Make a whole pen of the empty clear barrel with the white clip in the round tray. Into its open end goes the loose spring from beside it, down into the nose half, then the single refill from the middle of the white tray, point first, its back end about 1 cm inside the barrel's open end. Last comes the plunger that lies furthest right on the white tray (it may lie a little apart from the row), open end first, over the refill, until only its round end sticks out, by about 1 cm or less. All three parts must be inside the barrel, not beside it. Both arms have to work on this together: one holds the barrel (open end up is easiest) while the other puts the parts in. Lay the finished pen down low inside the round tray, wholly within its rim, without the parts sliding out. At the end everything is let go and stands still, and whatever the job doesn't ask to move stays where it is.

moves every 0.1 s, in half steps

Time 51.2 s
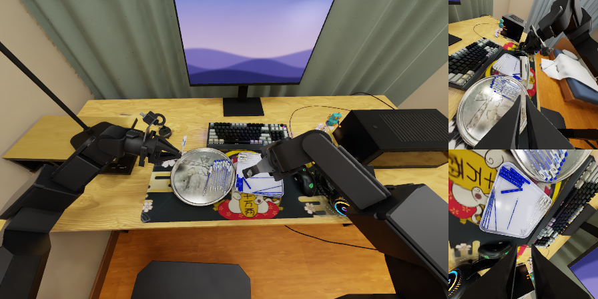C555 R538617318504592539465464587023e581566244 L467600316593538496511463408008e359611284

R531544515472524507500e473474525
R529542511472524505500
R525542513474526505500
R520544509474526505500
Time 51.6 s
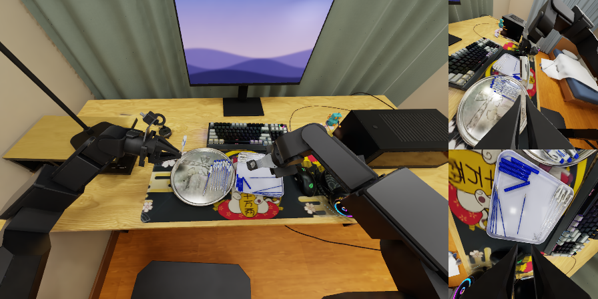C555 R543627319503598520482481597023e576563249 L467600316593538496511463408008e359611284

R518542507474524505500
R512528507482516501500
R508528506488510501500
R500530502490508502500e497522520
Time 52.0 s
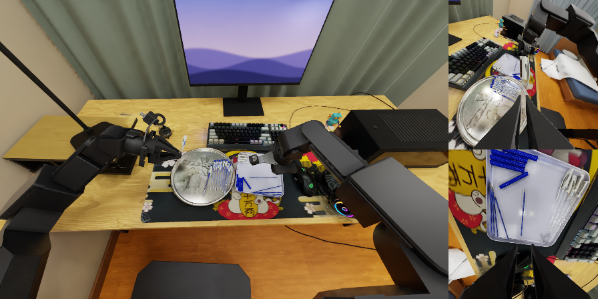C555 R546632320503600509494491599023e573562254 L467600316593538496511463408008e359611284

R500532500488508503500e499528520
R496526500490506504500
R498516504494504502500
R494514502494502502500
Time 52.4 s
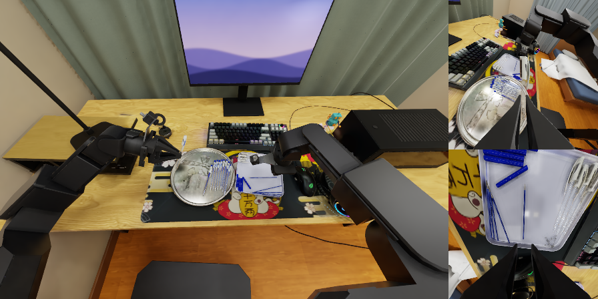C555 R547635320501600504498496600023e573566256 L467600316593538496511463408008e359611284

R492520500492502502500
R496522498492504500500e499520514
R496518500494502500500e500522510
R492512500
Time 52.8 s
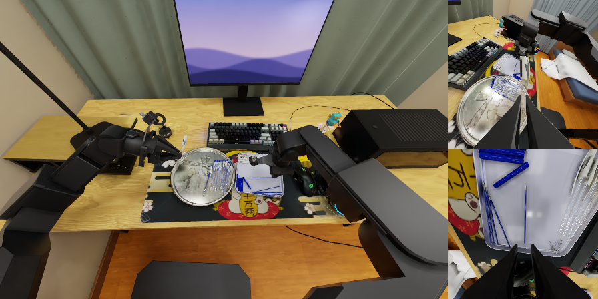C555 R547639319501600500500500600023e572568258 L467600316593538496511463408008e359611284

R494502502
R494498502
R494500500
R494500500
R496500500
R496500500
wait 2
R496506500
R496512500
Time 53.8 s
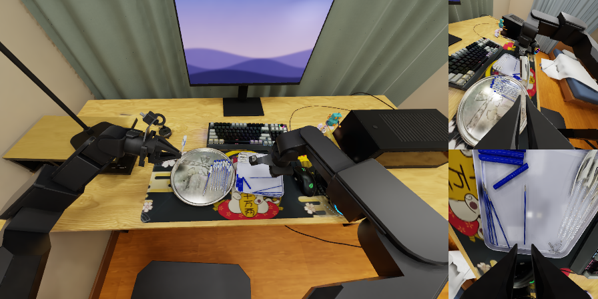C555 R546639319500600500500500600023e572569258 L467600316593538496511463408008e359611284

R496514500
R498514500
R498514500
R498512498
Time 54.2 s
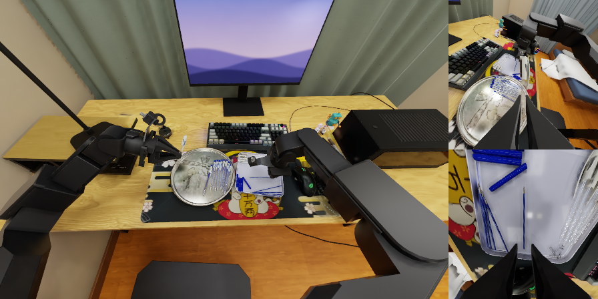C555 R546642320500600499501501600023e573571259 L467600316593538496511463408008e359611284

R500514498
R500514498
R500514496
R500514496
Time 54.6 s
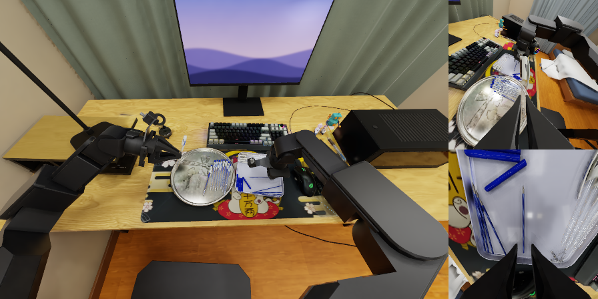C555 R546644320500600499501501600023e573572259 L467600316593538496511463408008e359611284

R498514496
R498514496
R500514496
R500512496
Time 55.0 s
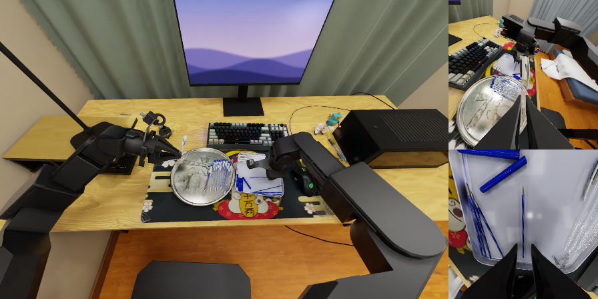C555 R545647320500600499501501600023e573574260 L467600316593538496511463408008e359611284

R500512496
R500512496
R502514494
R500500500500500500500
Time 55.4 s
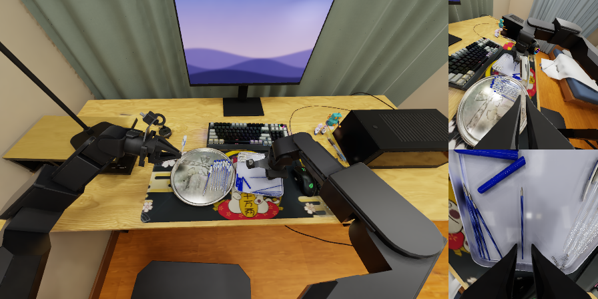C555 R545647321499600501501499600023e573574260 L467600316593538496511463408008e359611284

hold
hold
hold
R502502498500500500482
R502502498500500500482
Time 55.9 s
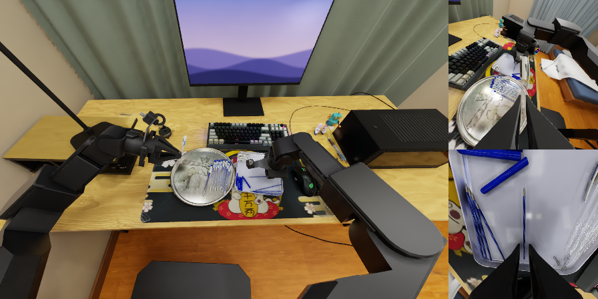C555 R545647321499600501500499600008e573574260 L467600316593538496511463408008e359611284

R502500500500500498491
R502500500500500498505
R502502498500500498505
R504502498
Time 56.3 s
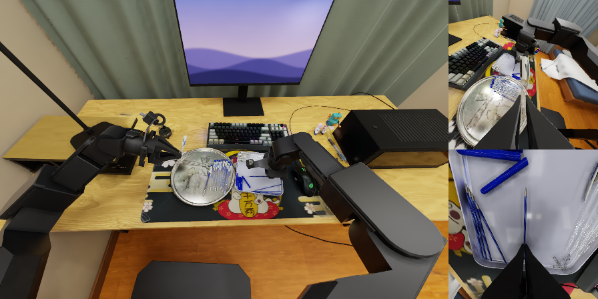C555 R545647321499600501501499600002e573574260 L467600316593538496511463408008e359611284

R502498500
R502496500
R502486500
R502476500
R502458500
R498436504
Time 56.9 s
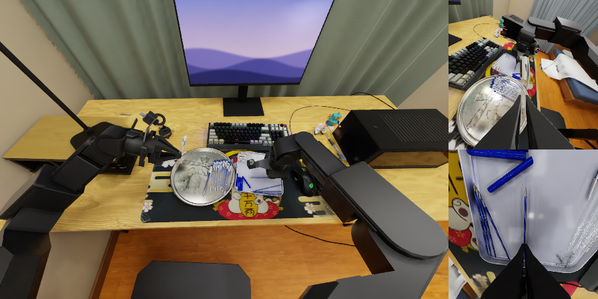C555 R545644319499600498501502600002e573573259 L467600316593538496511463408008e359611284

R498444510
R499470512
R498490506
R498490506
R498490506
R498490506
R498490506
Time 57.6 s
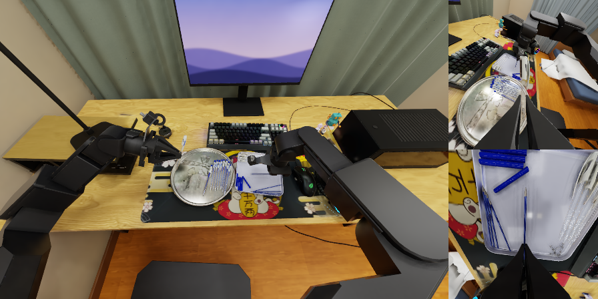C555 R545640320500600499501501600002e572569259 L467600316593538496511463408008e359611284

R498490504
R498492504
R500494502
hold
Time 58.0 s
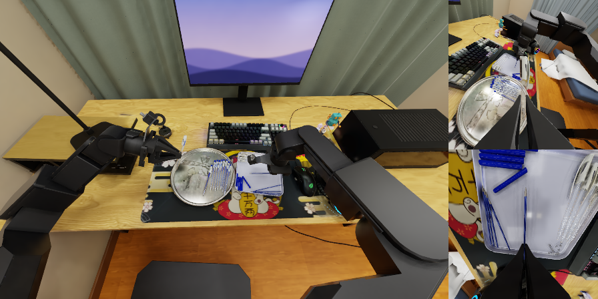C555 R545639320500600500501500600002e572568258 L467600316593538496511463408008e359611284

hold
R490462500512488497500
R480428499522478493500
R462400498532472495500
R462404492532472495500
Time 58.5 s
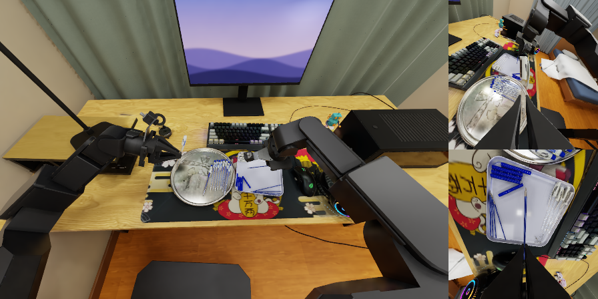C555 R541625322503599516488485598002e573564254 L467600316593538496511463408008e359611284

R457410488528472495500
R454406490530472493500
R448402494532472493500
R442404495530470493500
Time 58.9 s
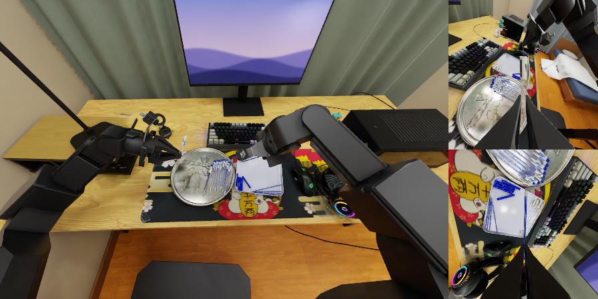C555 R532606321502593536471467590002e574559249 L467600316593538496511463408008e359611284

R442408497530472493500
R434408499532470493500
R432410499532470491500
R432414501530470493500
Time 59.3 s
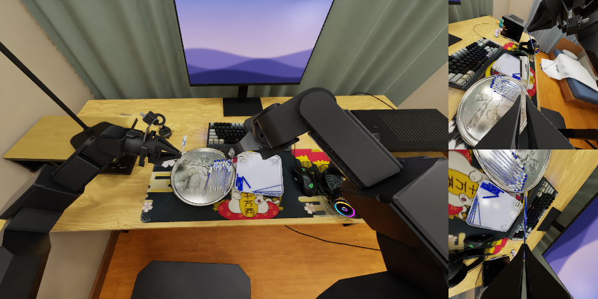C555 R522588322499584554453451574002e573556248 L467600316593538496511463408008e359611284

R432420505530470493500
R434424507530472495500
R436436507530472495500e485504525
R436452511528472493500e483514533
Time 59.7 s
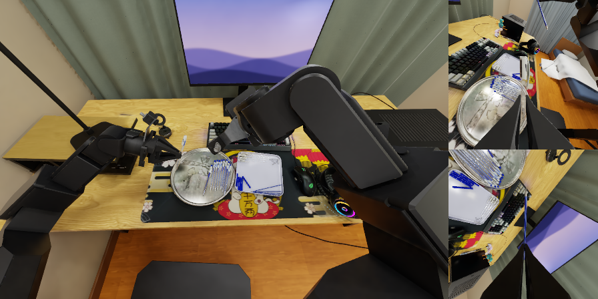C555 R510570325491569572440439551002e569555252 L467600316593538496511463408008e359611284

R438462509526472493500
R437464513526470493500
R439474513524470495500
R440474507526470495500
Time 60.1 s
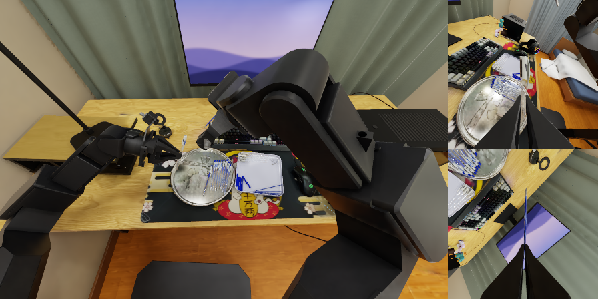C555 R501560329482554582430435528002e566560259 L467600316593538496511463408008e359611284

R446480506528470493500
R444494507526468491500
R456502510528472489500e517478467
R476508511527478487500e520482465
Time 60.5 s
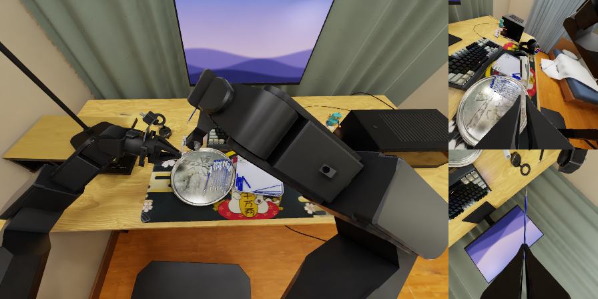C555 R488557332464538585424435498002e566560260 L467600316593538496511463408008e359611284

R498494510530482489500
R486506509526478491500
R482518509526476489500
R486526509526476491500
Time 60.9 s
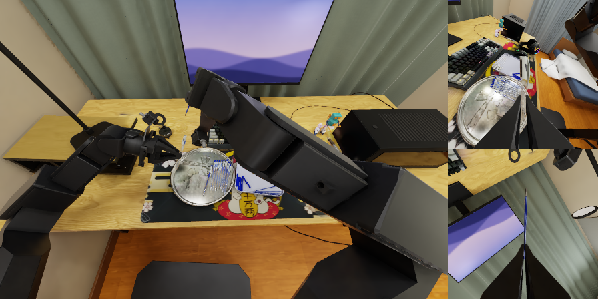C555 R484551334451520585424443470002e569560256 L467600316593538496511463408008e359611283

R492550508520480493500
R490560502514484493500
R492548498506490494500
R494540492
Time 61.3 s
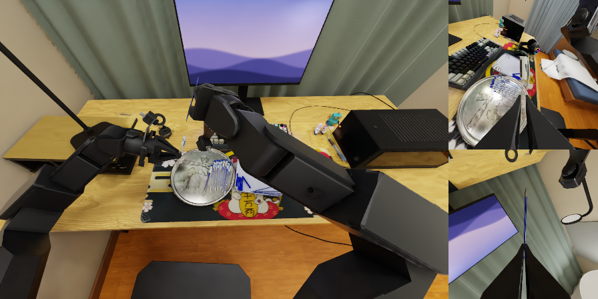C555 R482557335444513582426448457002e572565256 L467600316593538496511463408008e359611283

R498532492
R498536490
R500536492
R500532492
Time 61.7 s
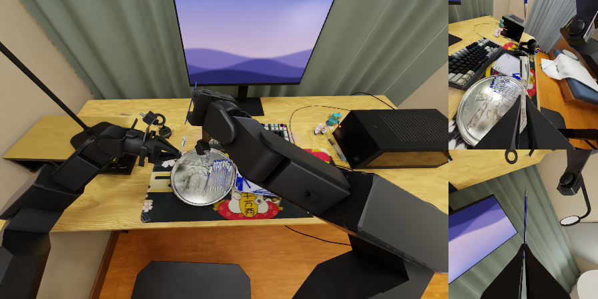C555 R481559334444512582426449457002e572566257 L467600316593538496511463408007e359611283

R500532492
R500532492
R498534492
R500530494
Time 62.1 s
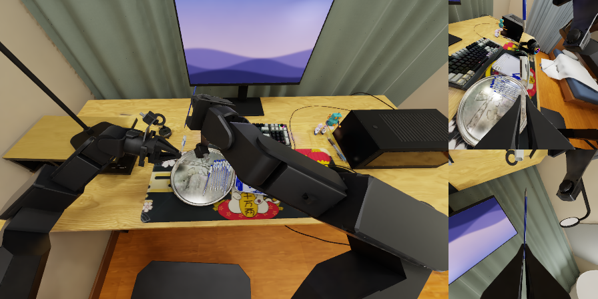C555 R480562333444512582425449457002e572567257 L467600316593538496511463408007e359611283

R502526494
R504520496
R504520498
R504520498
R504520498
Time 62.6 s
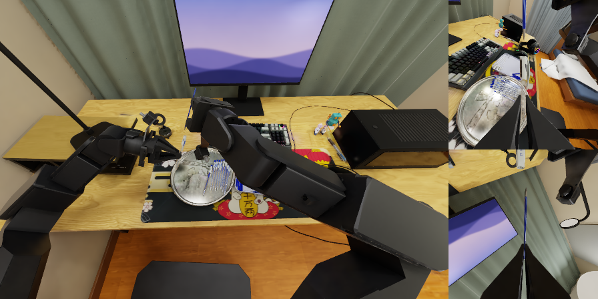C555 R480563332444513582425449457002e572568257 L467600316593538496511463408007e359611283

R504514498
R502506498
hold
hold
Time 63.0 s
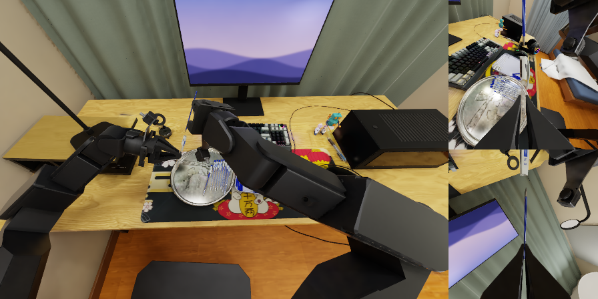C555 R480564332444514582425449457002e573568257 L467600316593538496511463408007e359611283

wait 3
R500504500
R500506498
R500508498
R498506496
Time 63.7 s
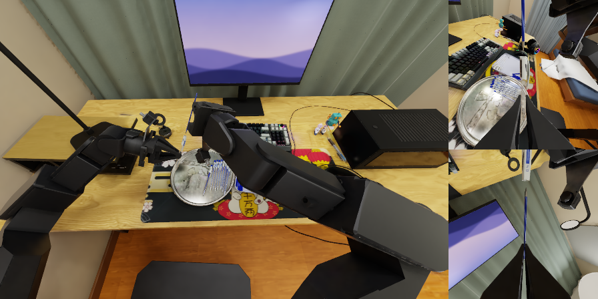C555 R480566332444514582425449457002e573569257 L467600316593538496511463408007e359611283

R498504498
hold
hold
hold
R498502500
